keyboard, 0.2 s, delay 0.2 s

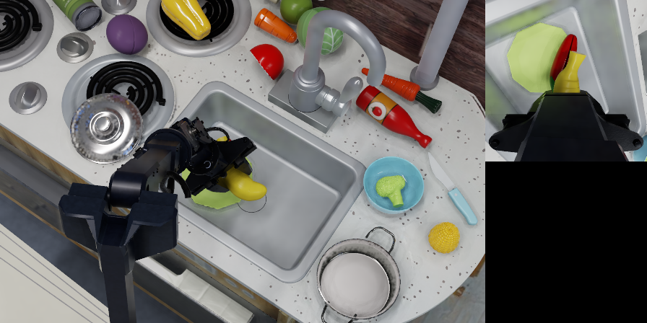R -14 879 411, 34 92 20, 78 -40 48, 31. Camera 953, 0 90 44, 100 0 0

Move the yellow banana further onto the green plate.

> a2 f17 w7 e3 j1 x31
